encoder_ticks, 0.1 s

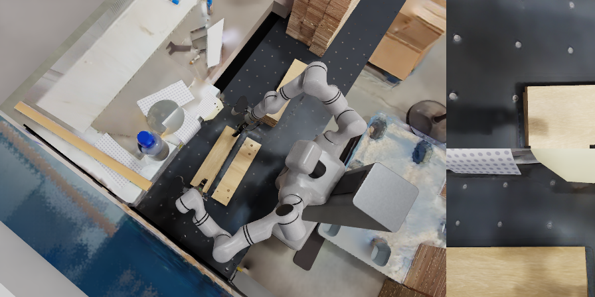R joints -60 -67 -30 -99 -17 -10 204, 378 -43 86, 26 29 -92, 14 -95 -26, 62. L joints -36 -69 92 78 99 101 -201, 355 302 89, 7 -24 -97, 6 -97 24, 62. Camera 210 329 1306, 14 -20 -97, -82 -57 0
1362,1285,1703,918,1858,1939,4371,62,1637,1266,3093,2932,3175,3192,-243,62

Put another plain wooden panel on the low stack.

1357,1279,1703,929,1854,1942,4366,62,1623,1260,3098,2903,3179,3186,-223,62
